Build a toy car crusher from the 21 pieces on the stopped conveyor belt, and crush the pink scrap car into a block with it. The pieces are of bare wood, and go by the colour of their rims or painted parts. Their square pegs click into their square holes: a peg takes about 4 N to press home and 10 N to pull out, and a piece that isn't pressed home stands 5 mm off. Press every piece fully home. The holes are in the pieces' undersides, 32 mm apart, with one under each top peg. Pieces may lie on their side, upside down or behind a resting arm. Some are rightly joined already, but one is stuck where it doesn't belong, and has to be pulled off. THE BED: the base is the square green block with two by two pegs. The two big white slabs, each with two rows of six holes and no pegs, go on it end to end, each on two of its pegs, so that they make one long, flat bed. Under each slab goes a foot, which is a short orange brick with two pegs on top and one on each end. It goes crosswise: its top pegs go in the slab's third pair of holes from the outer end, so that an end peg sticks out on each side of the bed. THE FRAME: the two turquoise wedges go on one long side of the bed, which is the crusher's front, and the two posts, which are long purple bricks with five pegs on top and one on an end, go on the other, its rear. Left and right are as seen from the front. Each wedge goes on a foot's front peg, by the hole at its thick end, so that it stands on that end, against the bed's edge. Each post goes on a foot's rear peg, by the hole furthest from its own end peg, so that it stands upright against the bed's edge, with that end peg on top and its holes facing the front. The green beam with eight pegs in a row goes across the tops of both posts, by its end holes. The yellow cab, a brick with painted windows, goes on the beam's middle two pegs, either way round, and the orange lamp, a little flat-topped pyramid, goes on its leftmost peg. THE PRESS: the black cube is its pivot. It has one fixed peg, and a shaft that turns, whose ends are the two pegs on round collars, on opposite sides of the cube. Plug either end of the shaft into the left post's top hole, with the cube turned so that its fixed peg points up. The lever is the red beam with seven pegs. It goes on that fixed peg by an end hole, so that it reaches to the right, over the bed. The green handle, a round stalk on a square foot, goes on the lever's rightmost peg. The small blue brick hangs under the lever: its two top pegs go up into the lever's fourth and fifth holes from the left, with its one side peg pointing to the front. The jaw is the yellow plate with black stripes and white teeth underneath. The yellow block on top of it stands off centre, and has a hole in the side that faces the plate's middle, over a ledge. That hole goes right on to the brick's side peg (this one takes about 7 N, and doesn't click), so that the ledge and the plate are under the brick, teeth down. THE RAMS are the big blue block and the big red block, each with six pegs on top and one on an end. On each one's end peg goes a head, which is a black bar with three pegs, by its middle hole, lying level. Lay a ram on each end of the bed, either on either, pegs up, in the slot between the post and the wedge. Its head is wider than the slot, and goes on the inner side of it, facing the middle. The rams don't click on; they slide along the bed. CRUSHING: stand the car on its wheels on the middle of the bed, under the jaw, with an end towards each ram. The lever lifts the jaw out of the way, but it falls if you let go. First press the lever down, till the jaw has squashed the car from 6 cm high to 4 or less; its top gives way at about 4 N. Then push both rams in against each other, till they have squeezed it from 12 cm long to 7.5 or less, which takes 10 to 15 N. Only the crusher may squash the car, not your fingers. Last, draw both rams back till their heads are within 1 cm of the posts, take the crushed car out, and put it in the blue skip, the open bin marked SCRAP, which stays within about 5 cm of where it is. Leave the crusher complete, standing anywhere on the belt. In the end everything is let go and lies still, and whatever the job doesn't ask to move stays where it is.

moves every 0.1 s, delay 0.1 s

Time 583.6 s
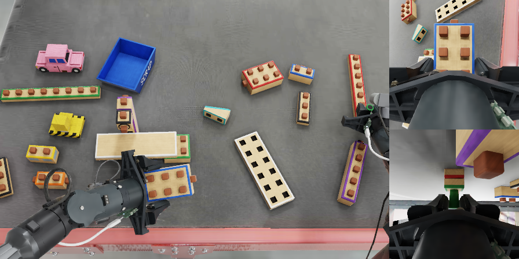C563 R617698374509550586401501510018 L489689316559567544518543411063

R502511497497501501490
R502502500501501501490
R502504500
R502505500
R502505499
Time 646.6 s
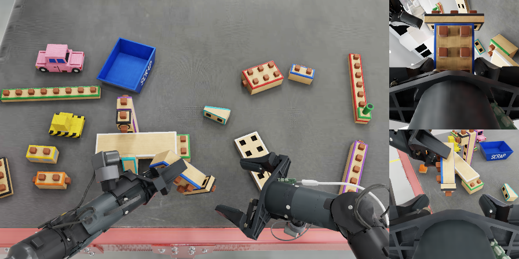C563 R522671309428556540547498588084 L493674322570528566449584519063

R493508507495494496500 L466507509485484500490
R493509508495493495500 L467511507482484500490
R492509509495493494500 L468513505482484499490
R492509509495492493500 L471514503481484499490
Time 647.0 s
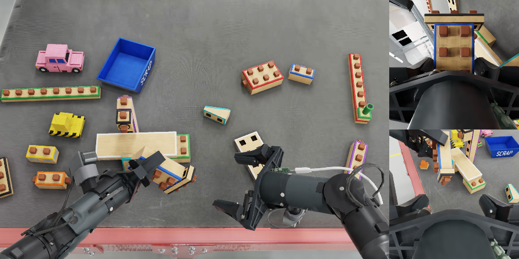C563 R520673312428561533542499591084 L482676323557539572448585496063

R492510509496491493500 L473513501481485498490
R492510510496491492500 L476514498480486498490
R491509511497491492500 L478514496480487498490
R491509513497491492500 L481515493479488498490
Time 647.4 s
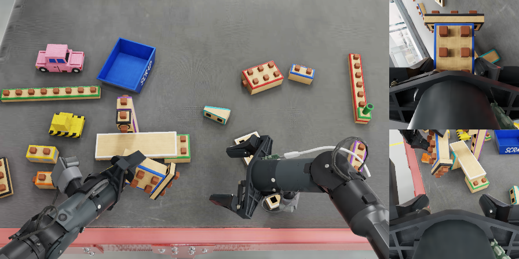C563 R518675316431568524533500594084 L473681322546552572453583469063

R492510513497491492500 L482515491478488497490
R491510515498490491500 L485515488478490497490
R491509516499490491500 L487515486478491497490
R491507518500491491500 L490515484477492497490
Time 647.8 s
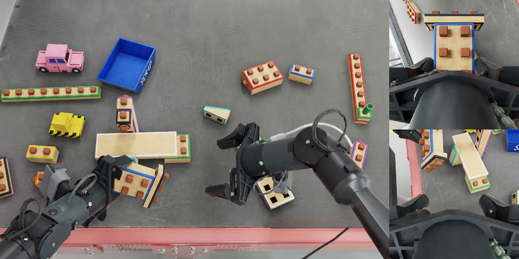C563 R515678321435575515523500597084 L467684318540565564464576445063

R491507519501491491500 L492514482476492497490
R491506521502491490500 L494513481475492496490
R491505523503491490500 L496512480475492495490
R491504524504492490500 L498510480474493494490
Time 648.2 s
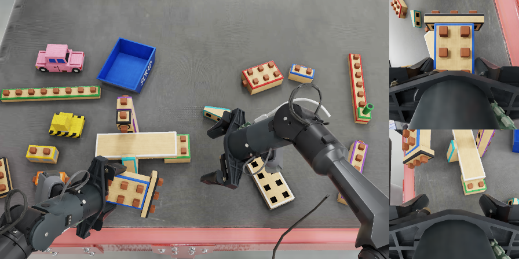C563 R512681329442581509513499599084 L465686313540575553475564428063

R490504525505492490500 L500509479473493494490
R490503526506493491500 L502507483472493494490
R490501527506493491500 L503508486471493494490
R492500524506494492500 L501508498472492494490
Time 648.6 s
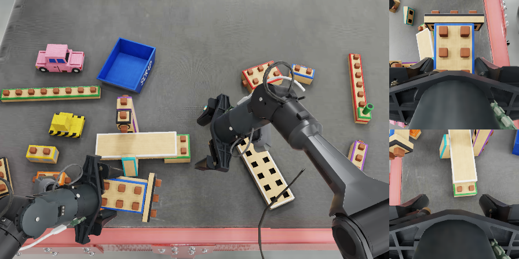C563 R508684338449586506504495600084 L465685310543581540487550414063

R494499519506495493500 L500509507474492494490
R496497513506497495500 L501509507478493495490
R497495509506498496500 L501512505482496497490
R498493507505498497500 L503514500484498498490
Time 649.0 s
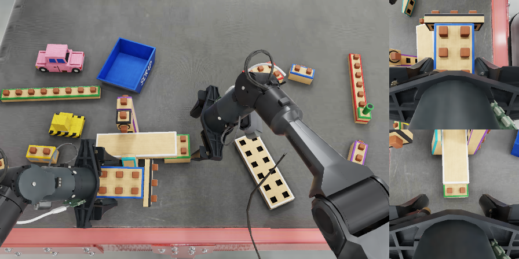C563 R505688344455589505499493600084 L464684316545584531499535406063

R498491506505498497500 L503514498485499499490
R499491505505498498500 L503513495486500499490
R499490504506498498500 L503512494487500499490
R500490504506498498500 L503512493487500499490
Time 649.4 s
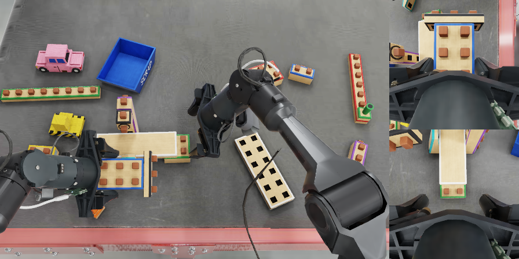C563 R505689346457590505497493600084 L464685320544585529501532405063

R500490505506498498500 L503512493487500499490
R500490505506499498500 L502512493487500499490
R500489503505499499500 L503511490488500498490
R500488502505499499500 L503510486489500498490
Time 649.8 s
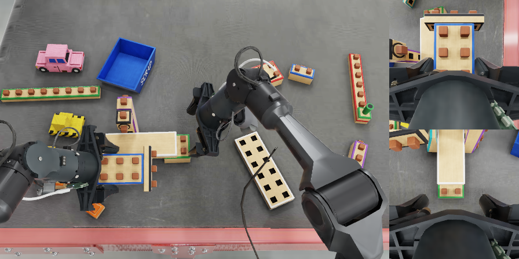C563 R504689347458591505496493600084 L463687323543586528502530405063

R501487501505499500500 L504509484489501498490
R501487501505499500500 L504509484489501499490
R501487501506499499500 L504509484489501499490
R501487501506499499500 L504509484489501498490
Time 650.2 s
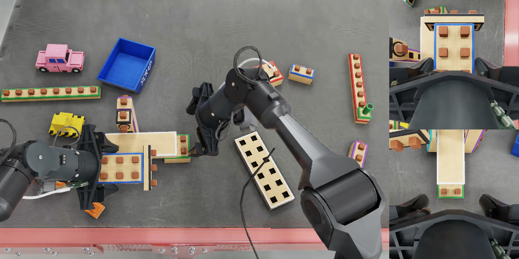C563 R504690347458591505496493600084 L463687323544586528503530405063

R501487501505499500500 L504509484490502499490
R501487501505499500500 L504509484490502499490
R501487501505499500500 L504509484490502499490
R501487501506499500500 L504509484490502499490
R501487502506499500500 L504509484490502499490
R501487502506499500500 L504509484490502499490
R501487502506499500500 L504509484490502499490
R501487502506499500500 L503508486491501499490
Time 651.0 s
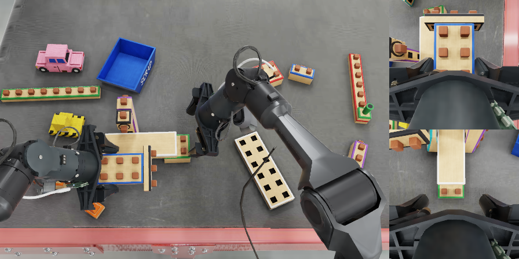C563 R504690347459591505496493600084 L463687322544586527503528404063

R501487502506499500500 L503506489493501499490
R501488501505499500500 L502503492495500499490
R501490501504500500500 L502503493496500499490
R500494500 L501503494496501499490
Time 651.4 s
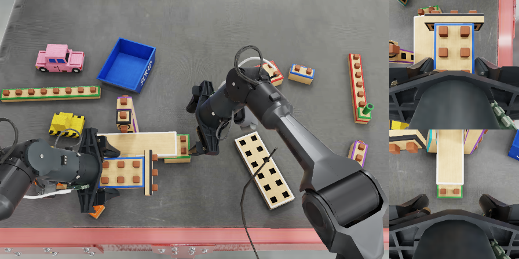C563 R504688347458591507495490599084 L464688321544587523503524403063

R500496500 L501503494496501499490
R500497500 L501503494497501500490
R500497501 L500502495
R501497501 L500502495
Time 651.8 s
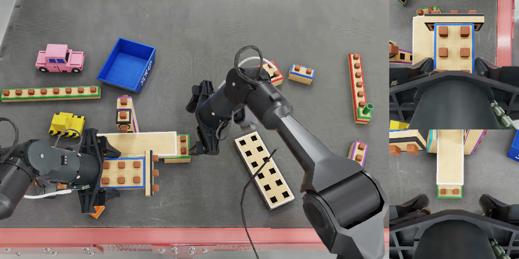C563 R504687347459591507495490599084 L464688320545587522503523403063

R501497501 L500502495
R501497501 L500502495
R501497501 L500502495
R501497501 L500502495
R501497500 L500502495
L500502496
L500501497
L500501498
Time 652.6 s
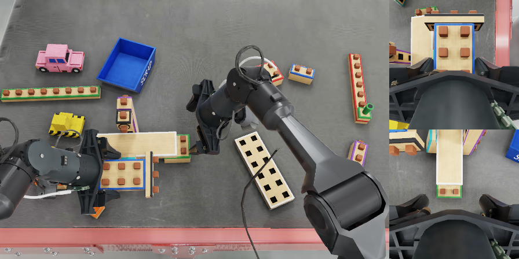C563 R504687347458591508495489599084 L464688319545587521503522403063

L500501498
L500501498
L500501498
L500501498
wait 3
R498508499497500500500
R497514498495500499500
R496518498494500499500
R497517498494500499500
R497515498494499500500
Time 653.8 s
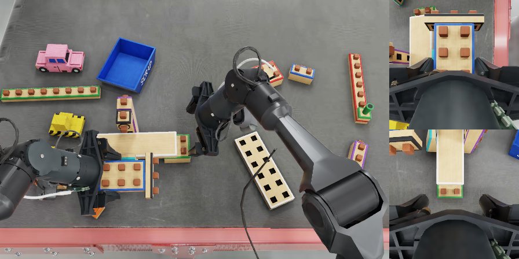C563 R504689347459591506496491600084 L464689319545587520503521402063

R497512497494499500500
R497512497494499500500
R497511497494499500500
R497511496494500501500
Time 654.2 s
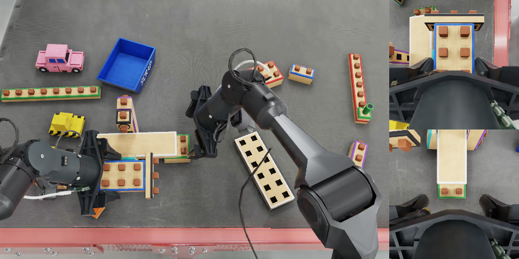C563 R504693347461592503496495600084 L464689319545587520503521402063

R497511496494500501500
R497509496495500501500
R498507496496500500500
R499505497496500500500
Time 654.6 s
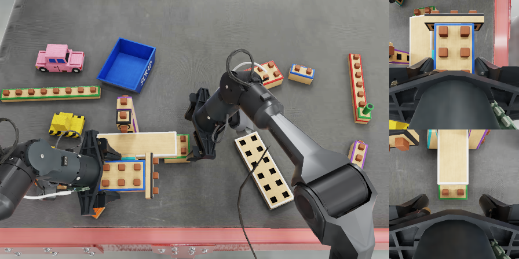C563 R503695346460592501496497600084 L464689319545587520503521402063

R499504497496500500500
R499504497497499500500
R499503497
R499503497
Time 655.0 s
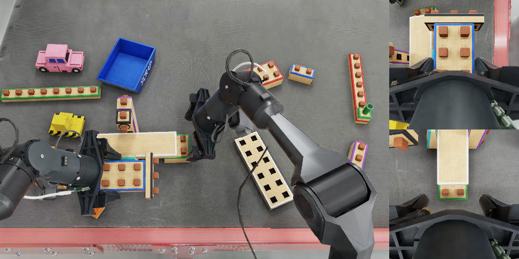C563 R503695346461592501496498600084 L464689319545587520503521402063

R499503497497499500500
R499503497497499500500
R499503497497499500500
R499503497
R499503497
R499503497
R499502498
R499502498
R499502498
R499501497
R499501498
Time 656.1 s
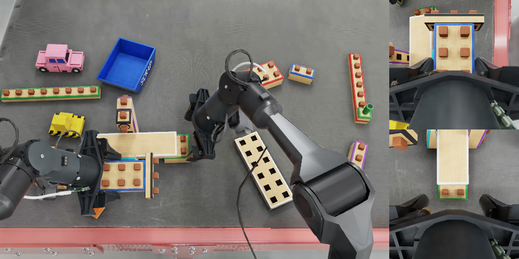C563 R503696346461592500496498600084 L464689319545587520502521402063

R499501498
R499501498
R499501498
R499501498
R499501498
R499507499
R499512500
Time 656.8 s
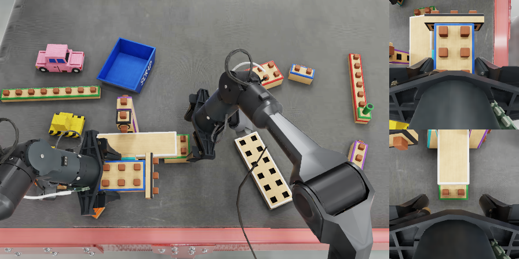C563 R503696346461592499496499600084 L464689319545587520502521402063

R497520500499500501500
R497525499
R497521500
R496519500
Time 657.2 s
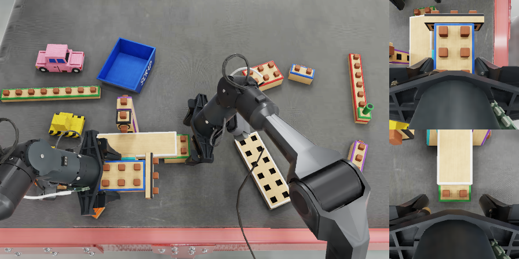C563 R502701345460592498496501600084 L464689319545587520502521402063

R495516500
R495515500
R497511499
R497509499
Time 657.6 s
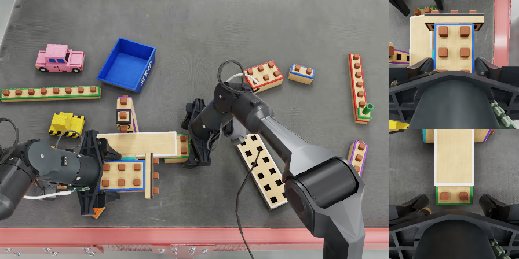C563 R501706346460592498496501600084 L464689319545587520502521402063

R497509499
R496510499
R497509499
R497509499
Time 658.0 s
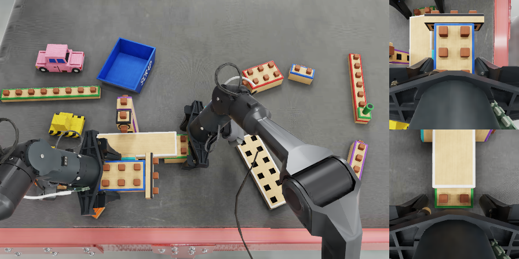C563 R500708346460592498496500600084 L464689319545587520502521402063

R498508499
R498507499
R499505499
R500503499
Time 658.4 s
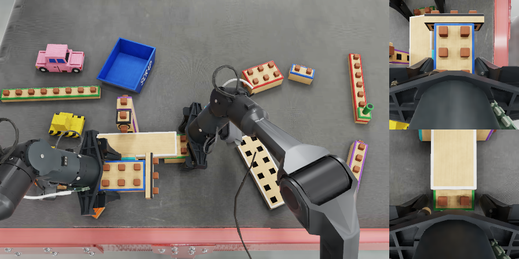C563 R499710346460592498496501600084 L464689319545587520502521402063

R500502499
R500502498
R500502499
hold
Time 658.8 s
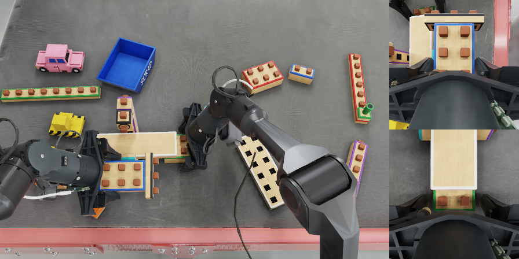C563 R499710345460592498496501600084 L464689319545587520502521402063

hold
hold
R500501499500500500460
R500501499500500500460
R500501499500500500460
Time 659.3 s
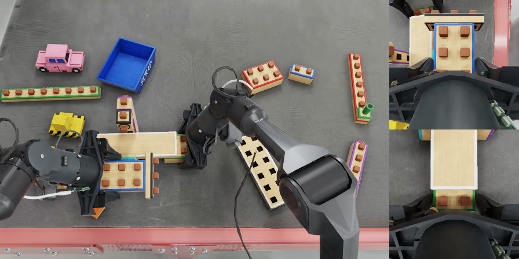C563 R499710345460592498496500600064 L464689319545587520502521402063

R500501499499501500460
R500501499499501500460
R500501499499501500460
R503504490497498498490
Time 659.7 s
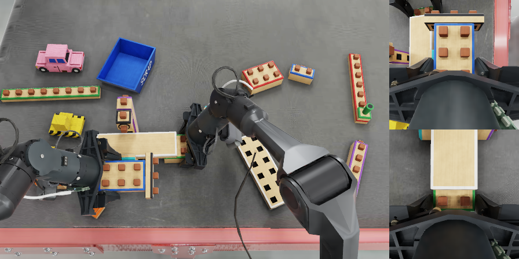C563 R499710345460592498496500600064 L464689319545587520502521402063

R506507480494495497490
R509508473494496497490
R512509466494496497490
R513510463494497496490
R513510463494497497490
